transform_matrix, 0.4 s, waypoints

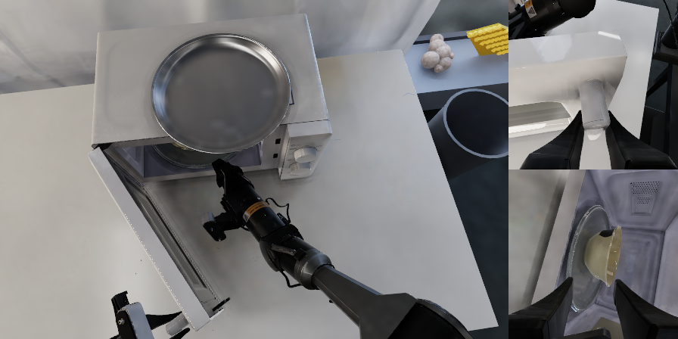R 431 14 122, 80 44 -40, 35 19 92, 43. L 149 101 193, 27 -70 -67, -93 -36 0, 21. Camera 197 -30 781, 34 -4 -94, -11 -99 0
right matrix: -0.481 0.352 0.803 0.431 0.877 0.191 0.441 0.014 0.002 0.916 -0.401 0.122; gripper: 0.043
left matrix: 0.245 -0.931 0.269 0.149 -0.619 -0.364 -0.696 0.101 0.746 0.003 -0.665 0.193; gripper: 0.021

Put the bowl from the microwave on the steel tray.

right matrix: -0.484 0.318 0.815 0.482 0.875 0.174 0.452 0.038 0.002 0.932 -0.362 0.109; gripper: 0.044
left gripper: 0.000
